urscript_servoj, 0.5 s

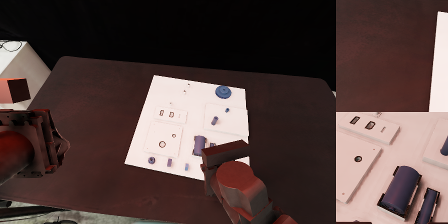R joints 33 88 40 8 14 12, 333 -75 40, 76 20 -62, 25 -97 -1, 9. L joints 0 72 71 -41 -2 -1, 335 252 213, 74 3 -67, 3 -100 -1, 25. Camera 225 38 528, 53 0 -85, 1 -100 1
servoj([0.5726, 1.5280, 0.6959, 0.1331, 0.2412, 0.2110]) # right
rq_move(222) # right
servoj([-0.0023, 1.2530, 1.2311, -0.7161, -0.0290, -0.0144]) # left
rq_move(169) # left

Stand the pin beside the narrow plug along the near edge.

servoj([0.5688, 1.5801, 0.7026, 0.1225, 0.2381, 0.2086]) # right
rq_move(255) # right
rq_move(168) # left
